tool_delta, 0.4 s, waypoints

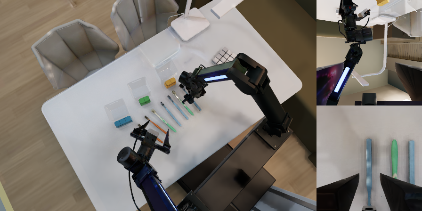R 209 989 248, 12 98 -18, -81 0 -59, 37. L -1 743 68, 42 31 85, -90 2 43, 84. Camera 1032, 0 98 21, 100 0 0

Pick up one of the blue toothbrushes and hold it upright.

R493499537501500500499 L500500500500500500500
